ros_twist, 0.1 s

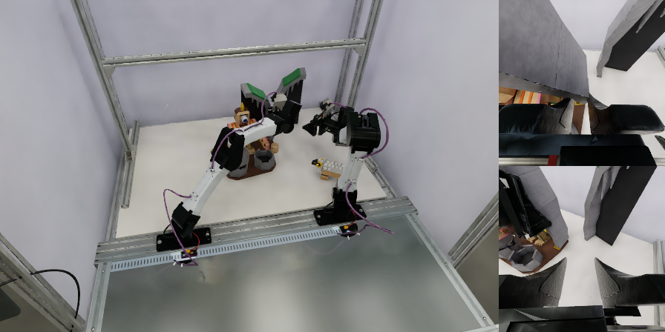R 411 -291 161, 81 58 -8, 59 -81 0, 55. L 456 -128 168, 95 11 -29, 10 -99 -4, 24. Camera -687 178 999, 72 -13 -69, -18 -98 0

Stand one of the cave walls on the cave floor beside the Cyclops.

right_twist: {linear: {x: 0.000, y: 0.000, z: 0.000}, angular: {x: 0.00, y: 0.00, z: 0.00}}
right_gripper: {position: 0.056}
left_twist: {linear: {x: 0.012, y: 0.000, z: -0.005}, angular: {x: -0.02, y: -0.01, z: 0.06}}
left_gripper: {position: 0.000}
